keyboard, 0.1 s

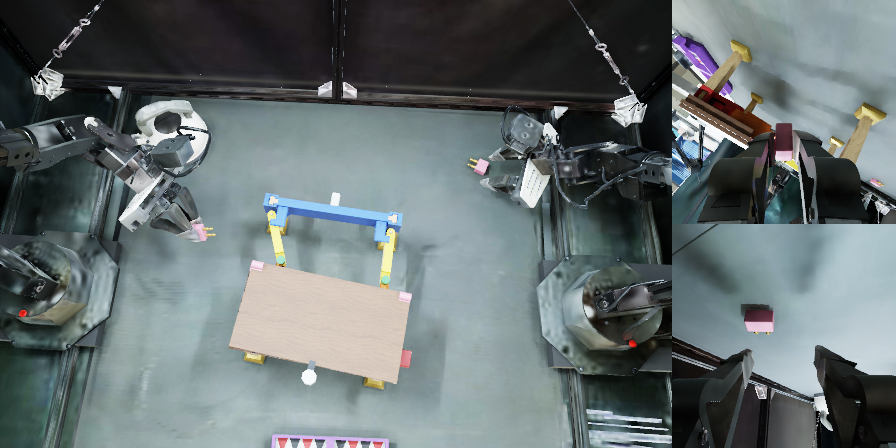R 302 876 431, -60 74 31, -42 3 -91, 47. L -216 805 280, 66 57 -48, 16 52 84, 14. Camera 924, 1 94 35, 100 -1 0

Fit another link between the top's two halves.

L> x14
